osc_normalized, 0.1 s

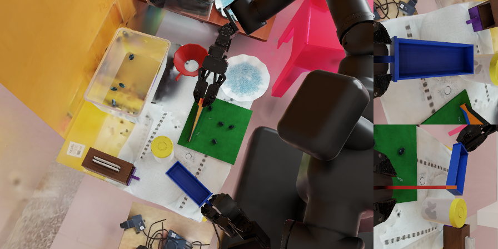R 353 -168 93, 4 87 -50, 100 -5 0, 4. L 223 152 66, 57 -27 -78, -43 -90 0, 10. Camera 252 300 1317, 10 -29 -95, -95 -32 0

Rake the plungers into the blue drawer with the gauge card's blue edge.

[0.000, 0.000, 0.000, 0.000, 0.000, 0.000, 1.00, -0.041, -0.057, -0.002, -0.002, -0.005, -0.100, 1.00]
